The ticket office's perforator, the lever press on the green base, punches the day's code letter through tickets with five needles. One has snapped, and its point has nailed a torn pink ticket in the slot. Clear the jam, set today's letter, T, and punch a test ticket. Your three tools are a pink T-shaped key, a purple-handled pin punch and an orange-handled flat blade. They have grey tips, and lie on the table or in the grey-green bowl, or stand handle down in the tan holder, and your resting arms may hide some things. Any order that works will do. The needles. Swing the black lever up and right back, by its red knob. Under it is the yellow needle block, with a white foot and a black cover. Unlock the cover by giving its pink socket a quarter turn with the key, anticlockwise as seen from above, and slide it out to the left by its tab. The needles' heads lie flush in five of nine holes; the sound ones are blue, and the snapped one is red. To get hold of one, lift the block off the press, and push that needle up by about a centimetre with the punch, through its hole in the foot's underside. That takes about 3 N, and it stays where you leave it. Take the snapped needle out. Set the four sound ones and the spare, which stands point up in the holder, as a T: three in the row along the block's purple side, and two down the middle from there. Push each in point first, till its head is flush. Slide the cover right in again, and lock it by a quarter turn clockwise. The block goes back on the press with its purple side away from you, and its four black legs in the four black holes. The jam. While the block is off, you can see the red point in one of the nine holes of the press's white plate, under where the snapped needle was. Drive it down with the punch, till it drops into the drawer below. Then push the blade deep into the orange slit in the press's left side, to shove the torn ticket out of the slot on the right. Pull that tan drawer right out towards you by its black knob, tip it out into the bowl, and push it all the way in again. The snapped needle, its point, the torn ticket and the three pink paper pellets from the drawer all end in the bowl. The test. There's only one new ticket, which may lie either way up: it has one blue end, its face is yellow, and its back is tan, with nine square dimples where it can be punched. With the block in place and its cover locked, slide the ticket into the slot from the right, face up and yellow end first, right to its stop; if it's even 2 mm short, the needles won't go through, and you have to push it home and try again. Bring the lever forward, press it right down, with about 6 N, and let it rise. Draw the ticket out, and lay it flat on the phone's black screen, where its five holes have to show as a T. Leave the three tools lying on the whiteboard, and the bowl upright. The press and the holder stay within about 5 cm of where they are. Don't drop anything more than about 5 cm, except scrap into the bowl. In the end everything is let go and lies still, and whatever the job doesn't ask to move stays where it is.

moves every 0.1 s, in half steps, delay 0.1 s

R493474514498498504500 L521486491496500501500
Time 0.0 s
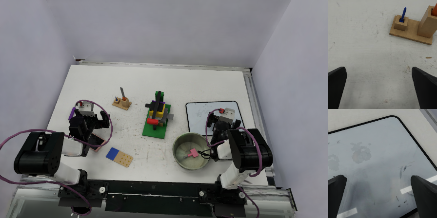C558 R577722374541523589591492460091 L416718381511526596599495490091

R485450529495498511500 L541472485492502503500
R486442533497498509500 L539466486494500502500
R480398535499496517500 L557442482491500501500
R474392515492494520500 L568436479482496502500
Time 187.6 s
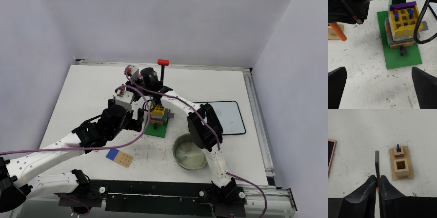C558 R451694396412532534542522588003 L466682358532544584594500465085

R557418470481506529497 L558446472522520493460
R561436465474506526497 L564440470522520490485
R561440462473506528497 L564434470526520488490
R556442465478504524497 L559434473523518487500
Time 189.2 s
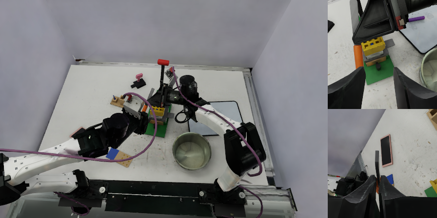C558 R481678372407520532534579551003 L480670351549527583586501449039

R532470479490502511497
R532470484493502512497
R529470486495502511497
R527472487497500509497
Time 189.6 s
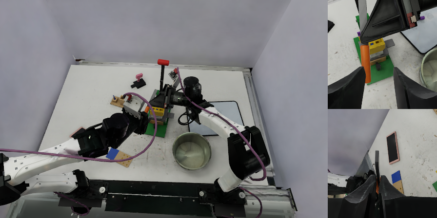C558 R484677369407518532532584544003 L480669351549527583586501449039

R526474488497500509497
R526474488497502509497
R525476491498502508497
R520476494502502506497
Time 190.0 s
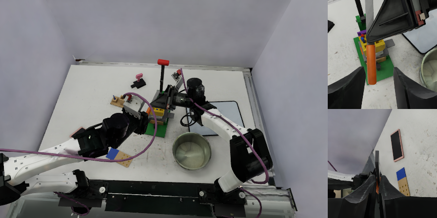C558 R486676367407518531530587539003 L480669351549527583586501449039

R515476497506500506497
R513478501508500504497
R513480501507500503497
R513482501507502503497
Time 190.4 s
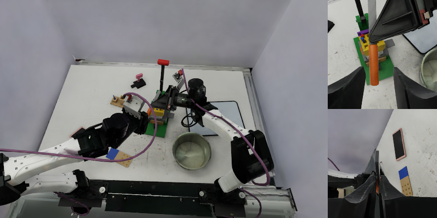C558 R487675367406517531528588539003 L480669351549527583586501449039

R510484501507502503497
R506488498
R502494499
hold
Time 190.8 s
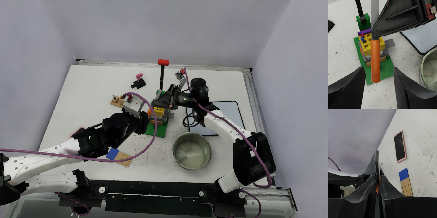C558 R488673367406514532527587542003 L480669351549527583586501449039

R501504502
R499504503
R499504503
R499504503
R499504503
R498504501
R498504501
hold
R499504503 L505508516
L513514530
L519522540
L521522543503500501500
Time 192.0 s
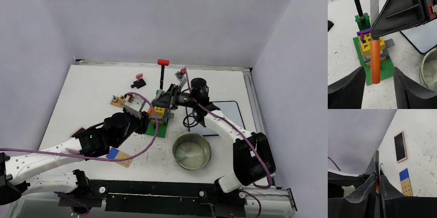C558 R488673367406514532527587542003 L481672353549529583586502449039

L520512537
L519506528504502495500
L516506525504502495500
L513508523
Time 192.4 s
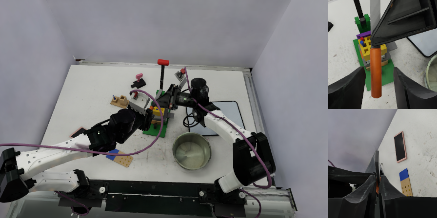C558 R488673367406514532527587541003 L484674357548528583586502449039

L512510521
L510512519
L509514518
L508516516
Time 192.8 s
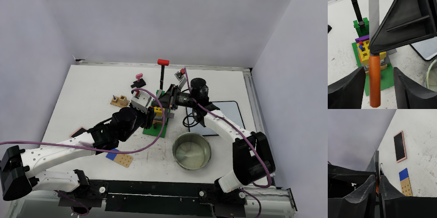C558 R488673367406515532528587541003 L486675360549527583586502449039

L504512514
L502510511
L498508508
L500510507
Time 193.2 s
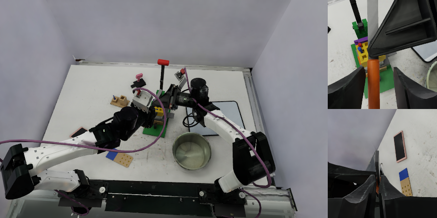C558 R488673367406515532528587541003 L486675360549527583586501449039

L498510508500502500462
L499510506500502500462
L499512506499500503475
L503510498498502501485
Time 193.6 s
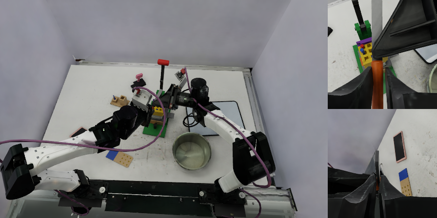C558 R488673367407515532528587541003 L486675362549526583586502449016

L503510498500502500485
R498498497 L502510499498502501485
R498498497 L502510499
R498496497 L502508496
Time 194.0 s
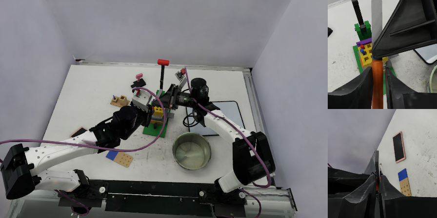C558 R488674368407515532528587541003 L486675362549525583586502449016

R498496497 L502508496
R501496497 L501508497
L501508497
L501508497
L501508497
R499496498 L501508497
R499496498 L501508497
L501506497
L501508497
L501506497
L501506497
R500496500 L501506497
R500496500 L501506497
R500496500 L501506497
R500496500 L501506497
R500496500 L499506498
R499496498 L499506498
R499496498 L499504498
L499504498
R500496500500500500523 L499504498
R500496500500500500523 L499504498
R500496500501500502520 L499504498
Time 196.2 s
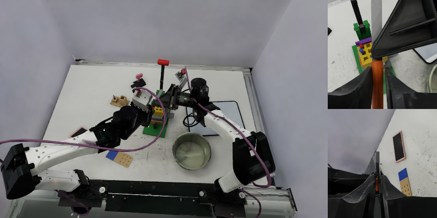C558 R488674368407515533528588539024 L486678361550529581585503447016

L496484505504494495490
L494482506504494495490
L494484506504494495490
L494484506504496495490
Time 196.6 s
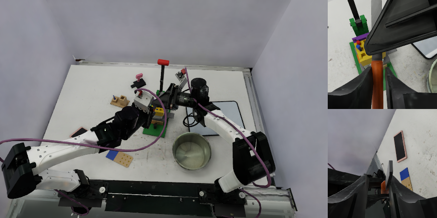C558 R488674367407515533528588538025 L487678361550529581585502447016

R522492500 L496484505504496495490
R543484500 L495484503505496497490
R565478498 L497486502505496497490
R584474497 L495488503
R562488493 L477498513501506502490
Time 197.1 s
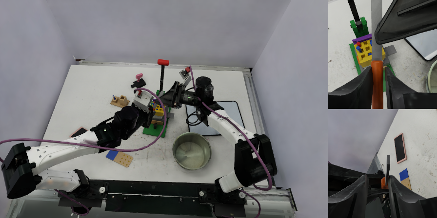C558 R494670369407513534527587541025 L487677361550528582585502447016

R533506488494494494500 L461506521499516506490
R507524488488492493500 L445510529497532509490
R501530494487494492500 L435508533497544514490
R499528498488496493500 L462504518499544510490
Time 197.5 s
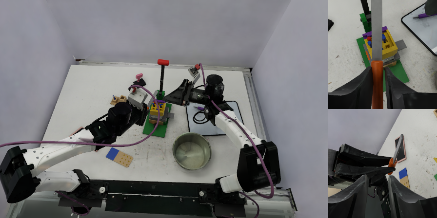C558 R500666368406510534526586544025 L478681366550533580584503446016

R500524500489498495500 L468510509499554513490
R499522503489500495500 L471516507497560514490
R499522503491500497500 L478510503500554512490
R499518503493500497500 L467510515500554512490
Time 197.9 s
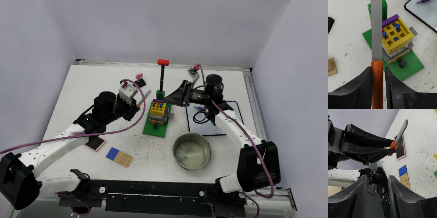C558 R500668367406513532527587542025 L465685371560541569574505433016

R499512503 L475510516500562512490
R501504502 L487502513501556509490
L479504523503554508490
L486508519504562509490
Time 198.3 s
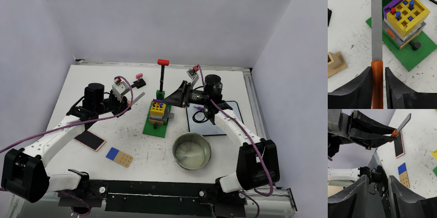C558 R500669367406515532527587541025 L458690375567549556562505421016

L485520529502568511490
L478536536500568512490
L490552528498570511490
L499560520498572511490
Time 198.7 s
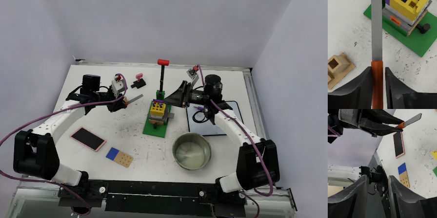C558 R500669367406515532527587541025 L452698382574558536540506409016

L506562520497572509490
L508564519496568508490
L508540509498552501490
L508538504496548498490
